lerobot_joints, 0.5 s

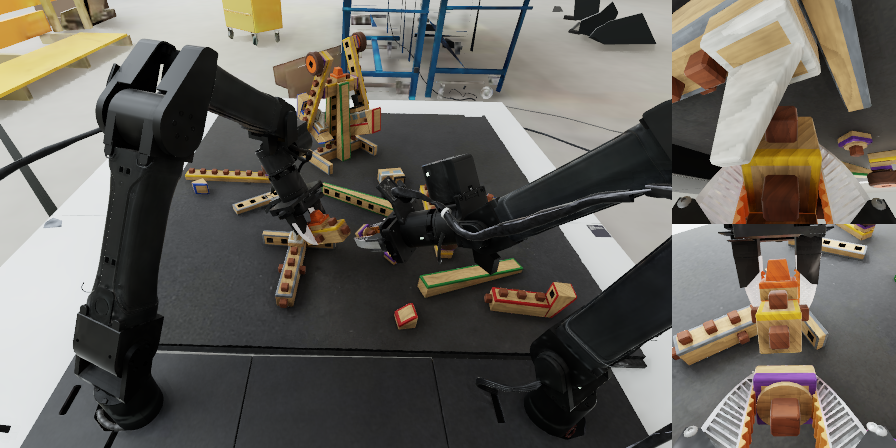R joints 35 81 25 19 -23 -15, 268 -47 122, 45 71 -54, 84 -54 -2, 31. L joints -22 124 90 -60 31 -80, 325 51 77, -27 -45 -85, 85 -52 0, 31. Camera -218 11 557, 77 0 -64, 1 -100 1
{"right_j1.pos": 35.1, "right_j2.pos": 80.7, "right_j3.pos": 24.8, "right_j4.pos": 18.7, "right_j5.pos": -22.5, "right_j6.pos": -14.7, "right_grip.pos": 34, "left_j1.pos": -21.7, "left_j2.pos": 124.2, "left_j3.pos": 89.5, "left_j4.pos": -59.5, "left_j5.pos": 31.2, "left_j6.pos": -80.3, "left_grip.pos": 35}

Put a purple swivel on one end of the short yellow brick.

{"right_j1.pos": 35.0, "right_j2.pos": 81.0, "right_j3.pos": 24.7, "right_j4.pos": 21.6, "right_j5.pos": -23.9, "right_j6.pos": -15.0, "right_grip.pos": 22, "left_j1.pos": -22.2, "left_j2.pos": 124.7, "left_j3.pos": 90.5, "left_j4.pos": -59.5, "left_j5.pos": 30.8, "left_j6.pos": -80.6, "left_grip.pos": 21}
